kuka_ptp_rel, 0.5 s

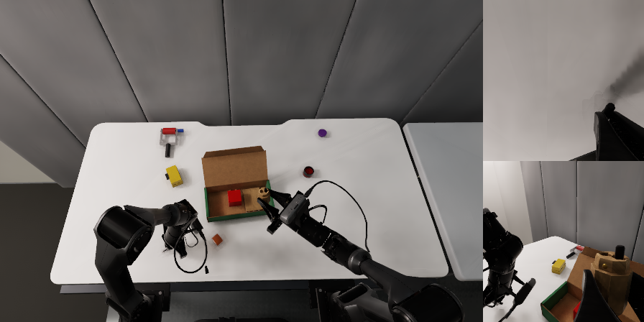R joints 25 74 -17 -31 -50 20, 262 -68 269, 64 76 -7, 76 -65 -6, 32. L joints -31 105 -41 19 50 10, 178 239 29, -22 35 -91, -84 -54 -1, 7. Camera -46 5 1025, 49 -1 -87, 0 -100 1

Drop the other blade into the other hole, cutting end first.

R: GRIP(18.8)
L: PTP_REL {A1 4.02, A2 -24.39, A3 -0.94, A4 -17.05, A5 -2.47, A6 11.06}
L: GRIP(0.0)
